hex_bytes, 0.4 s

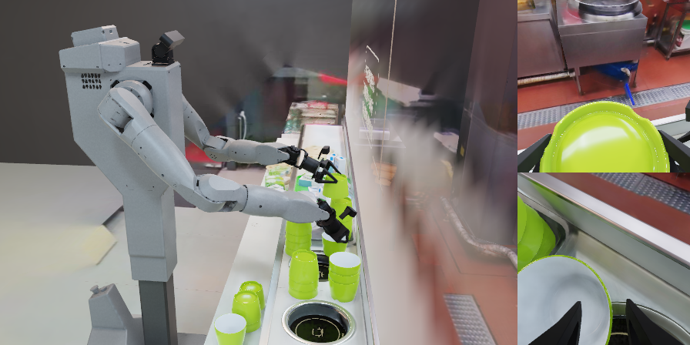R 332 900 1706, 51 75 42, 46 18 -87, 36. L 320 701 1858, 88 35 -32, -35 1 -94, 82. Base. Camera 989, 0 34 94, 100 0 0

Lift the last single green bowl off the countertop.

7CB81E8967F57F98049827BB6F48E980E7F47F328F800800800
